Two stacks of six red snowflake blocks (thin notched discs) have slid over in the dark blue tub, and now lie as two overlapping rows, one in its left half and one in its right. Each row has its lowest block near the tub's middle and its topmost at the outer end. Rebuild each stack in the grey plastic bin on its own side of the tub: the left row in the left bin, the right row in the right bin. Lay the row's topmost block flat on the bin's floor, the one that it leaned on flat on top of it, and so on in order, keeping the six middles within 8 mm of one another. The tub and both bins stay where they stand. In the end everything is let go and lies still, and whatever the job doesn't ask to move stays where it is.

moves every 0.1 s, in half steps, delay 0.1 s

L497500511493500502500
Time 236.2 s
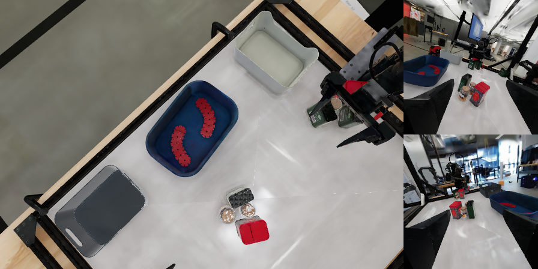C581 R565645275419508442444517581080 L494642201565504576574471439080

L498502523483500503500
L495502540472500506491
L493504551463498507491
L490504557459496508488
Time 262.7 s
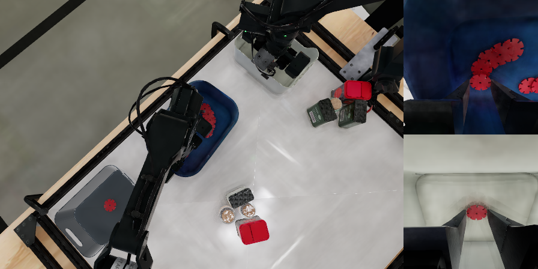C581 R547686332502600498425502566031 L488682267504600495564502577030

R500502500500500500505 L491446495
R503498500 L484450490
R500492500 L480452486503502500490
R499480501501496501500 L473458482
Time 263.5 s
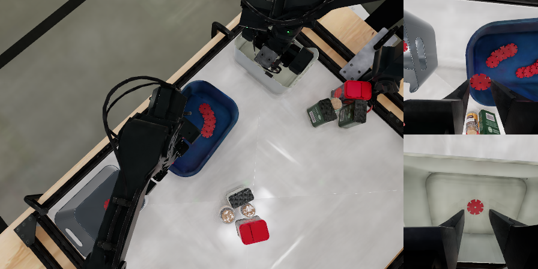C581 R547679332501600500419501559036 L479665261502600496566502575030

R480434486506476500500 L460480473
R468440478506474500500 L461486471
R461446474507476501500 L461488471501502501490
R457460467507476501500 L458492471
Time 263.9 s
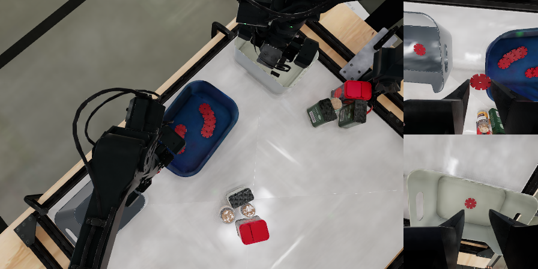C581 R542666328501600503410499544036 L472662255502600496567501574030

R450468463506476500500 L458494471501502501490
R448478462506474500500 L461496471503502500490
R447484460506474500500 L458496471504504501490
R444490460506476500500 L460498470
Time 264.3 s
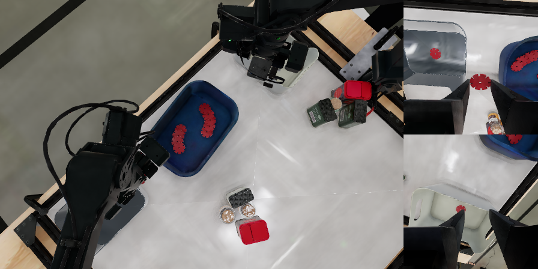C581 R532661321500600507404498528036 L463661249501600497568501573030

R444494460507476498500 L458500471
R442498459507476498500 L458504471
R442502459507476498500 L460504473501502501490
R445508459507476498500 L461508471
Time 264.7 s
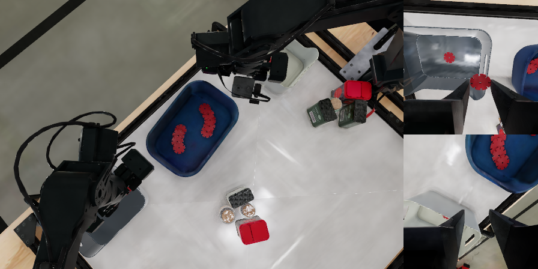C581 R521660312500599512401498511036 L455661243501600498569501573030

R445512459507476498500 L461510471503502503490
R447520460507474498500 L463514473
R448524462506474497500 L463518475503504500490
R453536466506476497500 L467524477
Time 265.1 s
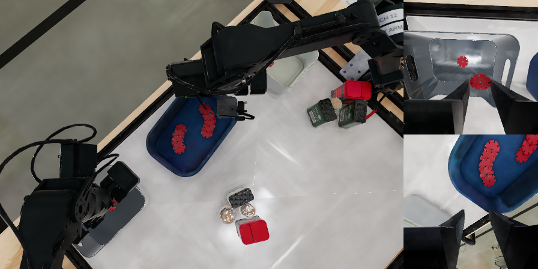C581 R510664304499599516400500493036 L447664237500600499570501572030

R460542470506478497500 L470528479
R477528484504486498500 L483518489
R484528490503488500500 L489518495503502503490
R486532492503486500500 L491522495
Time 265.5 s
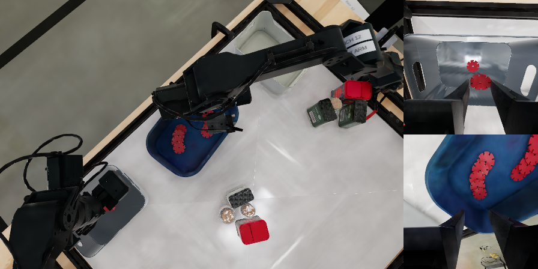C581 R504671299499598518402502480036 L442669233500600499571500571030

R488538492504486498500 L490524493
R491526495504490498500 L491516497
R494520497503494500500 L497512500
R496518499 L499510501
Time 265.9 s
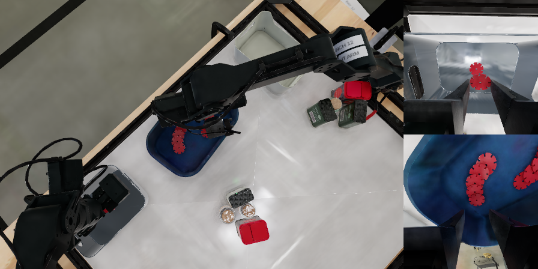C581 R502677298498598520404504472036 L440673232499600500571500570030

R497518500501496499500 L499510501
R499514501 L499508501
R500512500 L500508500
R497510500501498501500 L500506500
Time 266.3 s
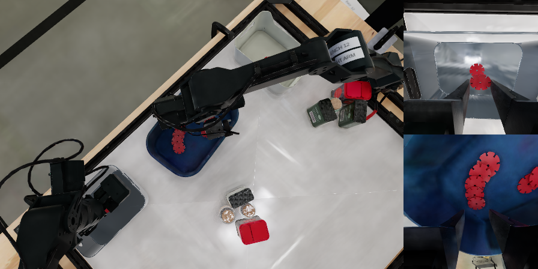C581 R502680298498598521405505470036 L440675232499600500571500570030

R499510499 L499506501
R500510500 L499506501
R499508501500498500500 L499506501
R499504501
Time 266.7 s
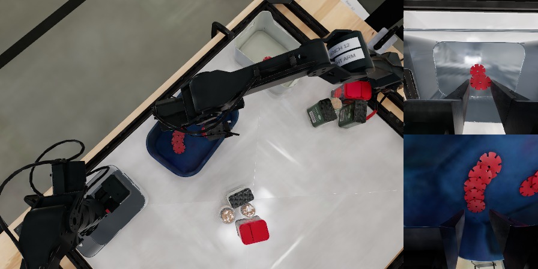C581 R502682297498598521405504469036 L440677232499600500571500570030

hold
hold
hold
R500512500 L499516501
R500522500500498500500 L496532502
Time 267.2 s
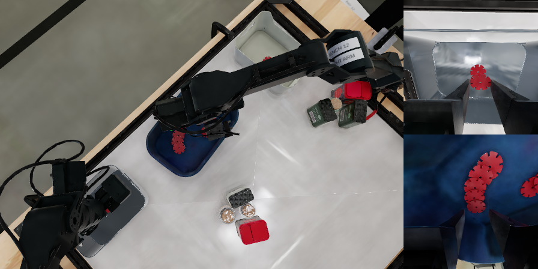C581 R502683298498598521405505469036 L440678232499600501571500570030

R500522500 L496536502
R500518500 L497528503
R499508499 L500520500
R500506500 L500516500
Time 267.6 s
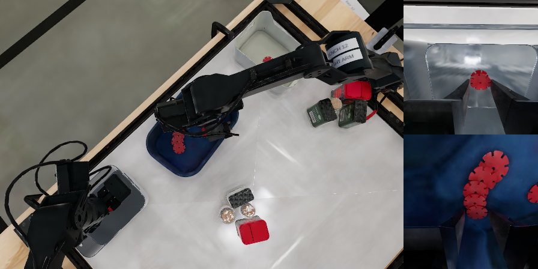C581 R502686298497598521405505468036 L439684232499600501571500570030

R500502500500500500485 L500508500500502500508
R500502500500500500485
R500502500500500500491 L500500500500500500514
R500500500500500500491 L500500500500500500507
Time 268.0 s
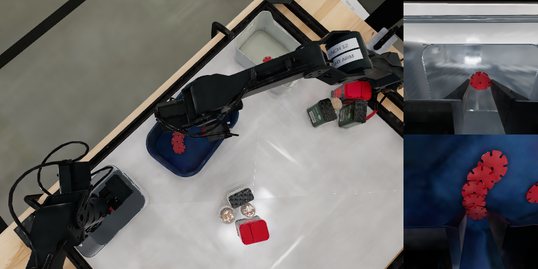C581 R501686297497598521405504468030 L439685232499600501572500570032

R503488500499504499491 L500496500
R500476500497510500490 L500492500
R500454503494518503490 L500480500500502500500
R503438503494524506490 L500468500500506500500
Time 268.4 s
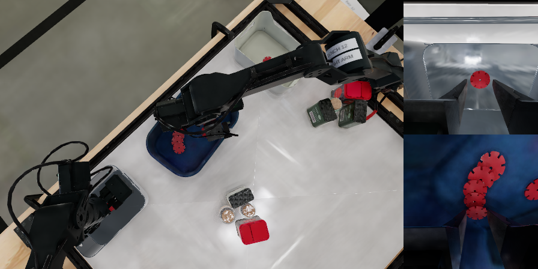C581 R502684298498598521404504472030 L439684232499600501572500570038

R510434507493524504490 L506450506500512500500
R517436514493524504490 L512436508500516500500
R527442521493524504490 L522432518500516500500
R533448526493524504490 L529438525500516500500
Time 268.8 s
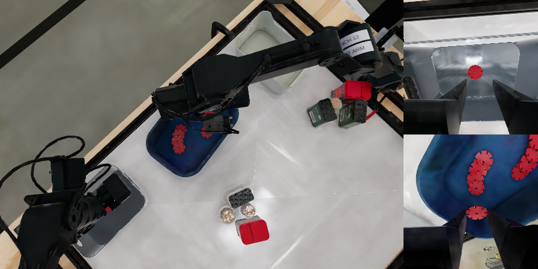C581 R504672300499599517401501488030 L440674234499600501577500563038

R542460532494526503490 L540448533500516500500
R545468534494526503490 L545458537499516501500
R549476538494526503490 L552470541499516501500
R549480538493524504490 L555476544499516501500
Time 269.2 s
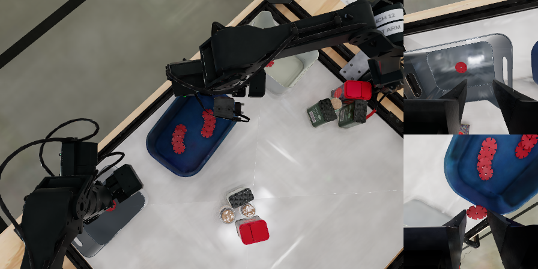C581 R513664306500599513400499506030 L448664240499600500584501554038

R550486540493524504490 L556486545499516499500
R552492538494524503490 L555490547499516499500
R550496540493526502490 L558496547497516500500
R552498538493526502490 L558498547499514501500
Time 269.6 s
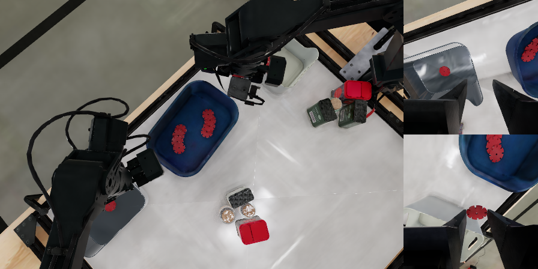C581 R523662314500600509403498523030 L459662250499600499590501544038

R552500538493524502490 L558504547500516500500
R550504540496524502490 L556506545499516499500
R550508540496526502490 L555512547499516499500
R550512540494526500490 L553516545500516500500
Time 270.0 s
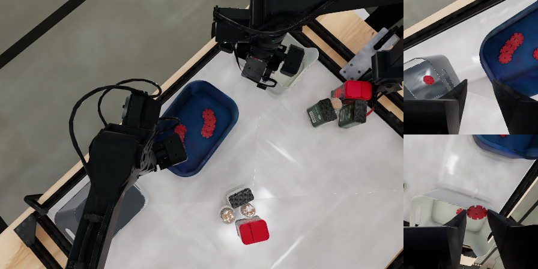C581 R534662322501600505408499540030 L471663259499600498594502534038

R548520537493524502490 L553528543500516500500
R545526534493524502490 L549536541503516500500
R527518521497516500490 L530524523503510500500
R516520512497512500490 L519526515501508499500
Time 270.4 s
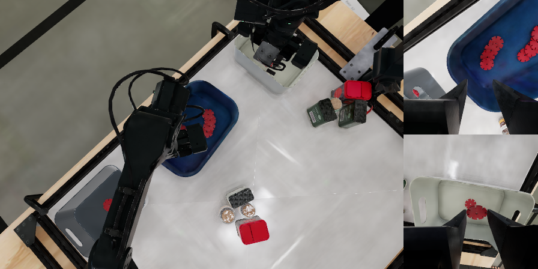C581 R543666329502600501416501554030 L480669267499600499597502524038

R514526511499514501490 L517532514501508499500
R517528514499514501490 L519534515501510499500
R510518510499510501490 L513524510500506500500
R506516506499506501490 L509520505
